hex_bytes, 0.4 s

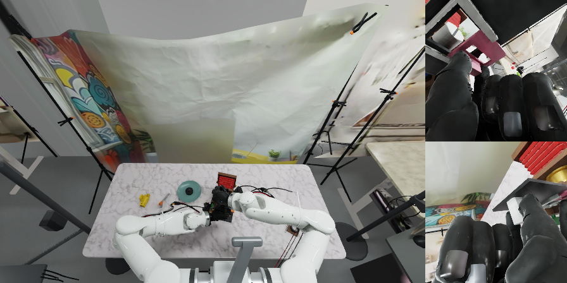R 52 963 521, 13 86 50, 97 -1 -24, 14, tips 25 -142 204, 33 -148 187, 12 -122 113, 25 -126 115, 25 -115 98. L 84 1078 518, 23 25 94, 97 -1 -23, 19, tips -10 152 188, 0 168 191, -9 130 109, -4 127 98, 8 126 85. Camera 1320, 0 73 69, 100 -1 0

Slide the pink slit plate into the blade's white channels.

800800800800800800FFF8008008008008008008008008008008008008008008007F7748812800800800FFF800800800800800800800800800800800800800800800
